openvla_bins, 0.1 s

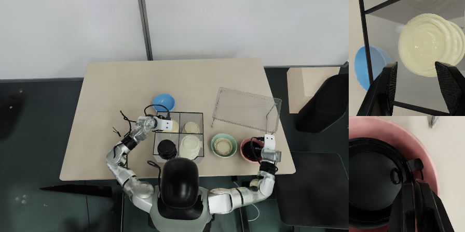R 445 183 1087, 10 5 99, 99 13 -10, 3. L -48 42 1064, 47 6 88, -12 99 0, 41. Camera 1078, -1 -50 -86

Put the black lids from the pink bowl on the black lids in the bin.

128 124 121 127 128 129 0 126 128 124 128 128 128 140
